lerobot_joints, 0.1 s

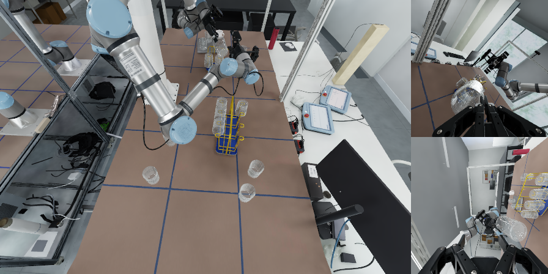R joints 59 -55 102 -139 229 -25, 503 -94 511, -31 94 13, -4 13 -99, 88. L joints -36 -115 -118 -150 -101 -67, 423 34 440, 36 -87 -35, -57 -50 66, 5. Camera 403 -1122 1004, -2 57 -82, 100 5 1
{"right_j1.pos": 58.8, "right_j2.pos": -55.3, "right_j3.pos": 101.5, "right_j4.pos": -139.0, "right_j5.pos": 229.5, "right_j6.pos": -25.0, "right_grip.pos": 100, "left_j1.pos": -36.3, "left_j2.pos": -114.9, "left_j3.pos": -118.4, "left_j4.pos": -150.1, "left_j5.pos": -100.9, "left_j6.pos": -67.0, "left_grip.pos": 6}

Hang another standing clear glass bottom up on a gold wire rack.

{"right_j1.pos": 58.8, "right_j2.pos": -55.3, "right_j3.pos": 101.5, "right_j4.pos": -139.0, "right_j5.pos": 229.5, "right_j6.pos": -25.0, "right_grip.pos": 100, "left_j1.pos": -39.5, "left_j2.pos": -123.4, "left_j3.pos": -116.6, "left_j4.pos": -152.6, "left_j5.pos": -100.9, "left_j6.pos": -57.2, "left_grip.pos": 0}
